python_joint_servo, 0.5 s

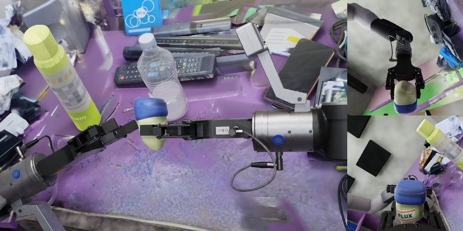R joints 57 62 -92 -95 102 15 52, 351 -39 212, 1 100 -5, 58 -4 -82, 48. L joints 7 26 18 -94 109 -27 52, 355 19 211, 36 -88 30, 58 -5 -82, 70. Camera 6 -207 731, 56 22 -79, 12 -97 -19
right.servo_j([0.987, 1.079, -1.606, -1.650, 1.777, 0.266, 0.915])
right.gripper.move(0.048)
left.servo_j([0.120, 0.455, 0.316, -1.633, 1.909, -0.475, 0.911])
left.gripper.move(0.070)

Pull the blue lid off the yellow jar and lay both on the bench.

right.servo_j([0.987, 1.078, -1.605, -1.649, 1.778, 0.266, 0.916])
right.gripper.move(0.005)
left.servo_j([0.062, 0.387, 0.359, -1.637, 1.919, -0.485, 0.826])
